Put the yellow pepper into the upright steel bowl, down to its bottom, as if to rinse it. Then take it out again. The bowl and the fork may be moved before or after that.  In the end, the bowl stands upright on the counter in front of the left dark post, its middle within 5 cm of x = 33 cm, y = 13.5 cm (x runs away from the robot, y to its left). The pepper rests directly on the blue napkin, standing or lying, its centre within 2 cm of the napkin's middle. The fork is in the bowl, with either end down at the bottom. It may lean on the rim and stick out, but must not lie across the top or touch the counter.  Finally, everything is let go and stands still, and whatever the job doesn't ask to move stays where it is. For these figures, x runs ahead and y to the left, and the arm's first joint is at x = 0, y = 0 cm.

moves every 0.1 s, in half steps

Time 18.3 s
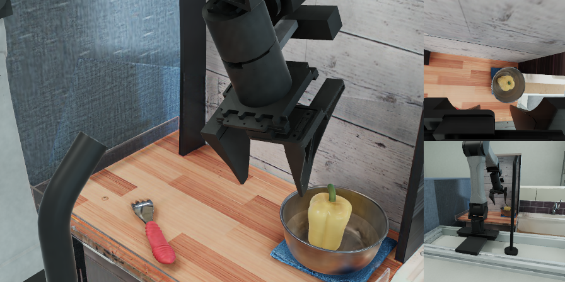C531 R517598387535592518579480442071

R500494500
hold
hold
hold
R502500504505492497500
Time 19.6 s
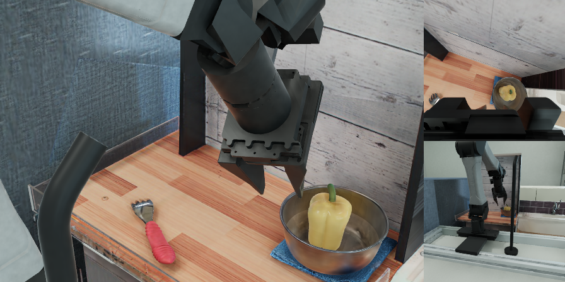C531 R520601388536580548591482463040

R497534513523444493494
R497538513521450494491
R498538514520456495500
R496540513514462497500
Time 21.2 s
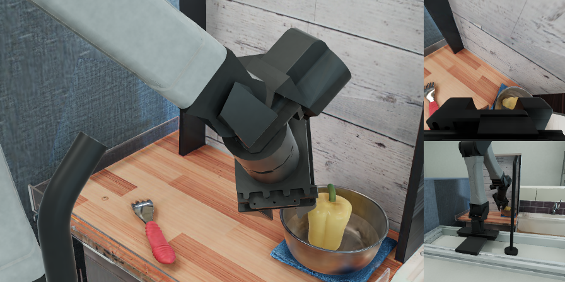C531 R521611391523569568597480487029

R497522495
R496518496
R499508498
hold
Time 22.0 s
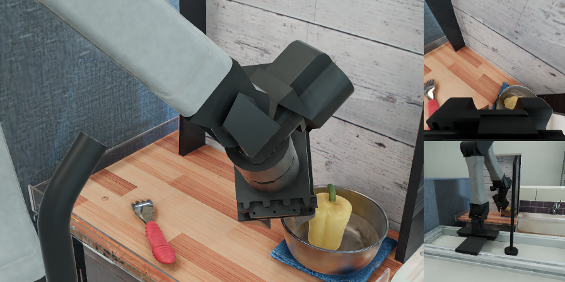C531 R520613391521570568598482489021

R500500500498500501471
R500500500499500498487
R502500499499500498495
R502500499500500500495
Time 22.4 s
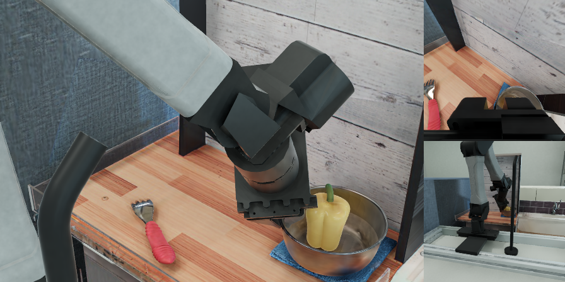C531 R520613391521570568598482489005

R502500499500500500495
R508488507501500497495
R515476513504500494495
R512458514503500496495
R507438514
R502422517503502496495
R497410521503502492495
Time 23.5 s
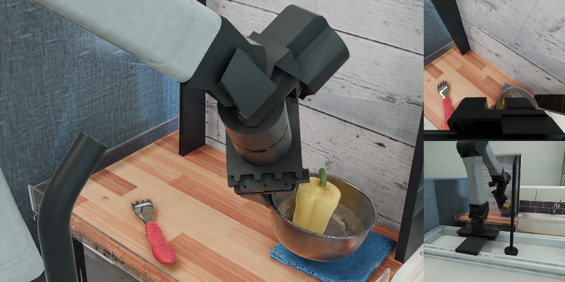C531 R517606391518573566598485490005

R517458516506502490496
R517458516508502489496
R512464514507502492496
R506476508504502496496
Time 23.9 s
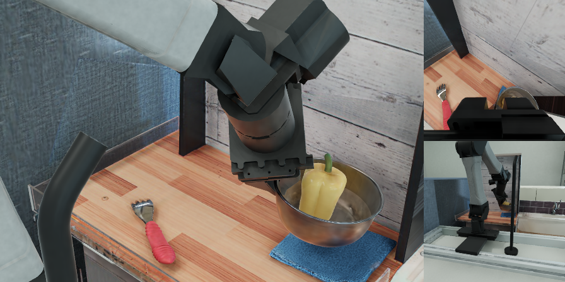C531 R519602393521571567598481489002

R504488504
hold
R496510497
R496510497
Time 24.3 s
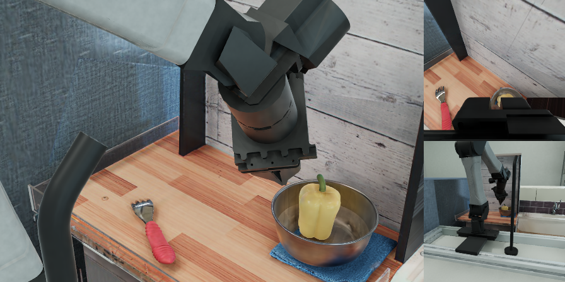C531 R520600393522570568597480488000

R500500500500500500500
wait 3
R498502496498490501514
R496506493496482500508
R496508488496466500516
R497512486495454498506
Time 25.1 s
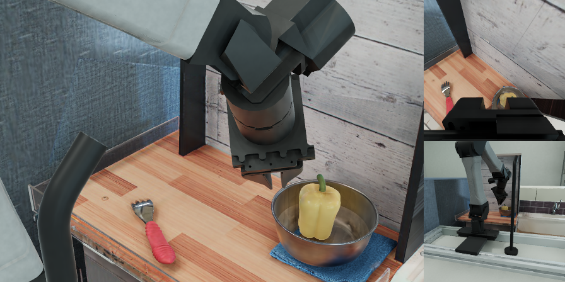C531 R518601391515573567598483497015

R500522487496448497517
R500528491499446494508
R504534498501458493505
R508536503504472494500
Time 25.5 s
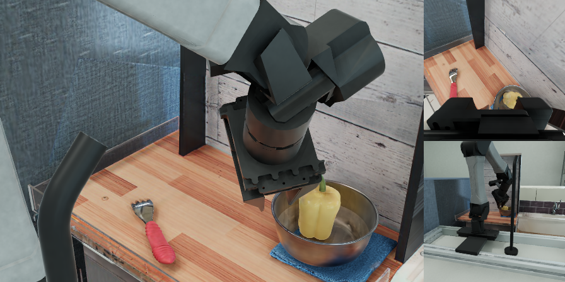C531 R517605389500575566597484518028

R506536504504484496500
R505532502505490497500
R496534497501494502500
R489542492499494507500
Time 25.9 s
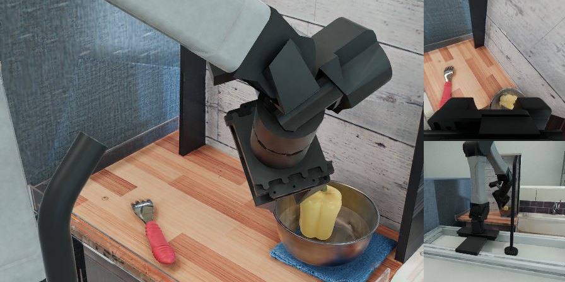C531 R520607390501573568595479522028

R487546491499496507500
R486548489499496507500
R485548487499498507500
R485546487497498508500
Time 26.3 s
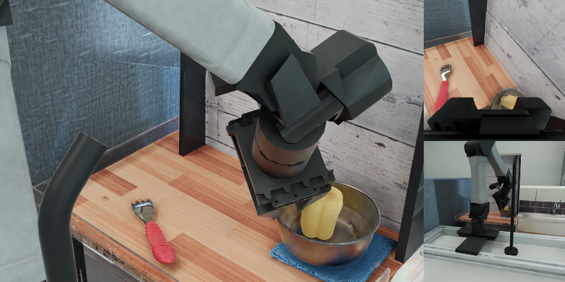C531 R520610391501573568595478522028

R482540487497498508500
R483534488497498508500
R485530487497498508500
R485530487497498508500
R485530487499498507500
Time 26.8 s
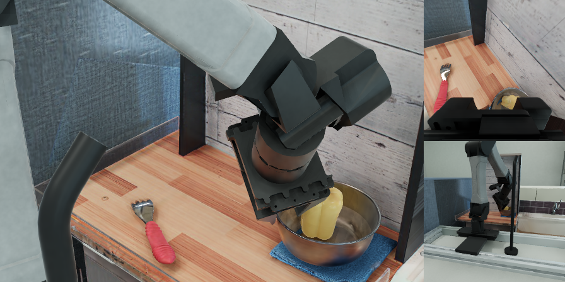C531 R520611390500573568595479522028

R485528487499498507500
R487522491499498507500
R491512496
R495504498
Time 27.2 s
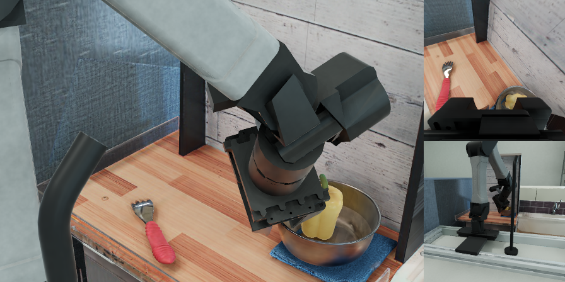C531 R519614389498574568596482523028

R497502499
hold
hold
R500502500500500500473
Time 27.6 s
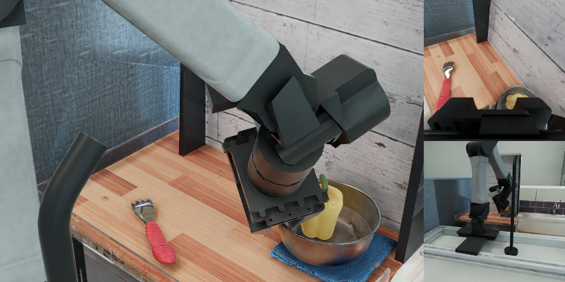C531 R518614389497573568596482523020

R500502500500500500473
R500500500500500500488
R499500498500500500495
R500500500500500500495
R500500500500500500495
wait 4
R507490505501500497495
R514480511503500496495
R509464513
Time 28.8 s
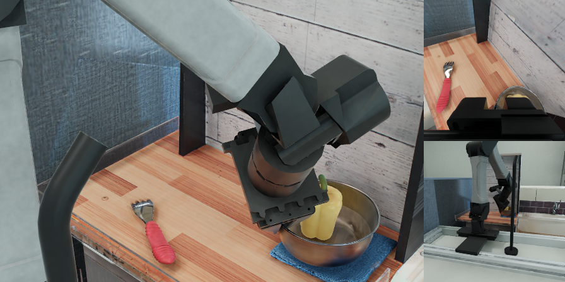C531 R518614389497573568596482523005

R504450513
R497434517501500497495
R497420521502502495495
R509426527505502488495
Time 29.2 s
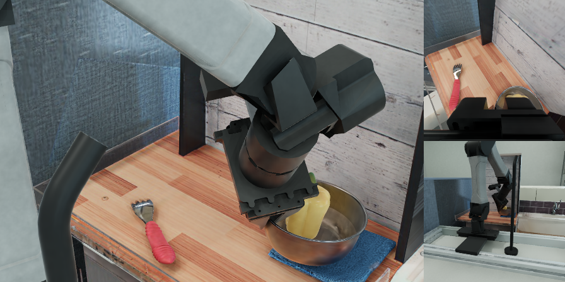C531 R514611389493575566596488524005

R521438523506502486495
R521452516505502488495
R521458514504502489495
R521458516505502488495
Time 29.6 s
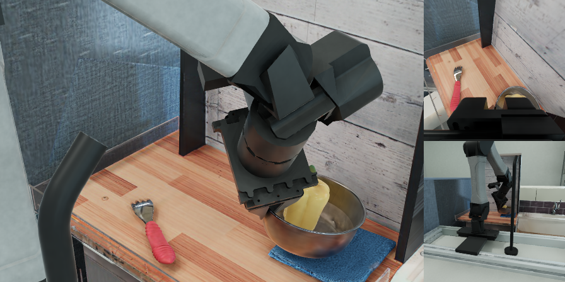C531 R515609389494575566596487524005

R521458516505502488495
R516464514504500489495
R509476509504500494495
R504492503
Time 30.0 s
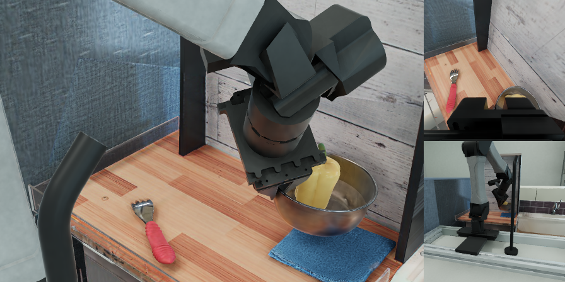C531 R517604391498573568596481523005

hold
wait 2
R482502518500506500495
R464504536500514500495
R443508551498520501495
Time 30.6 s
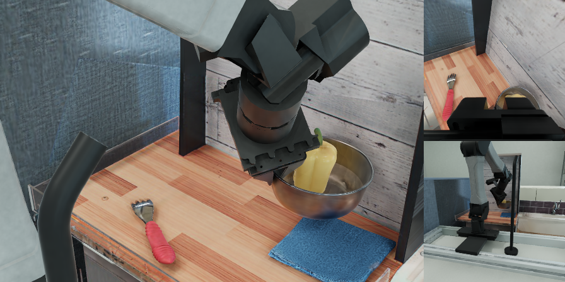C531 R516601397502572570595476521005

R425524542496526509495
R424536536491532513495
R448536513491530513495
R453532514492532511495
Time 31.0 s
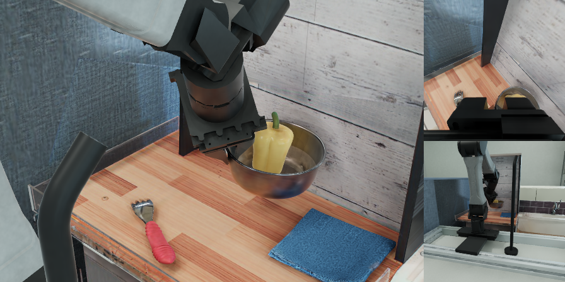C531 R505602407507572569597478513005

R452530524493534508495
R440530537492534506495
R453530519492528506495
R461536515492532506495
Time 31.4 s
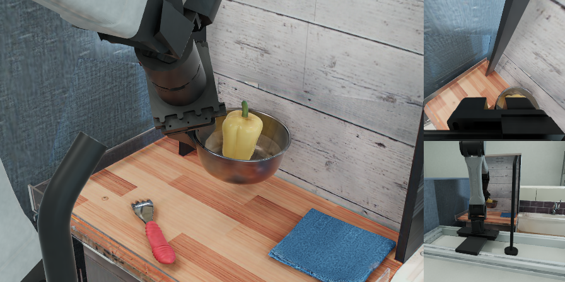C531 R496601415513571569598479503005

R460538522491534504495
R450542534491534504495
R462542521489528505495
R479538521494528501495
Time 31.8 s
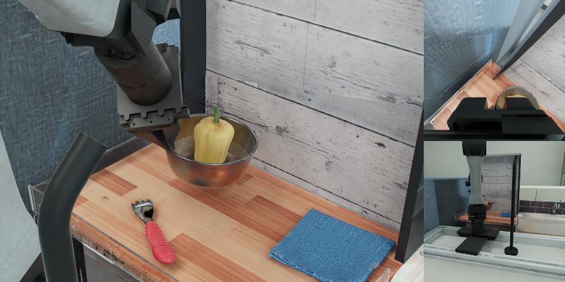C531 R487606420518574565598481494005

R491532527499526498495
R488532530499522498495
R489532523497520499495
R495526516497516499495
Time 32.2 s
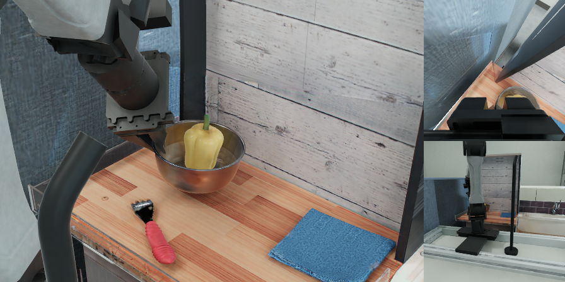C531 R483610424524574562597481486005

R500524513499512498495
R504524509501508497495
R504528507498506496495
R503534501496504497495
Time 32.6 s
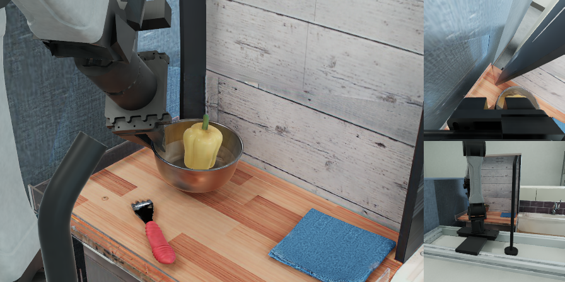C531 R483610427527573563596481482005

R500540496493504499495
R499542494493504499495
R498538492493502499495
R499534489493502499495
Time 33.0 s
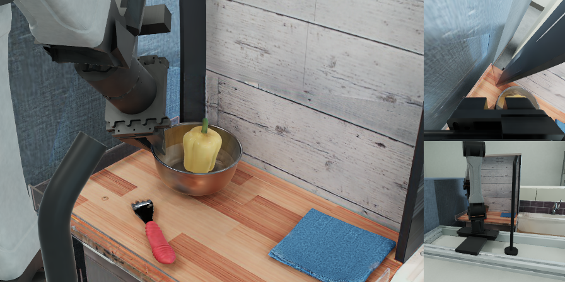C531 R483612428527572563596480481005

R500530487493502499495
R500530487493502499495
R500530487493502499495
R500530487493502499495
R498528483493500499495
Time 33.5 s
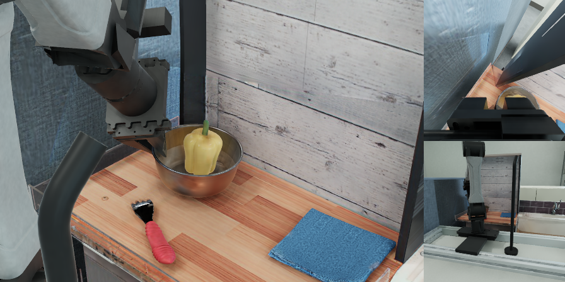C531 R483614428528573563596480480005

R499522485494500501495
R499514489
R498512492
R498512492
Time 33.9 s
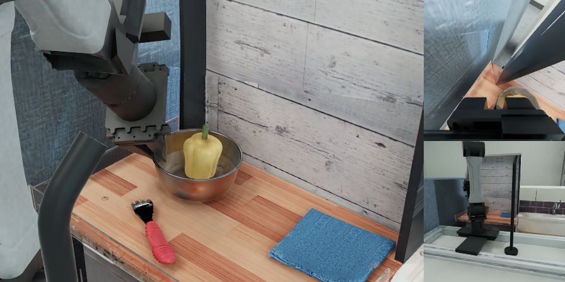C531 R483615427528573562596480480005

R498510492
R499508494
R498504496
hold
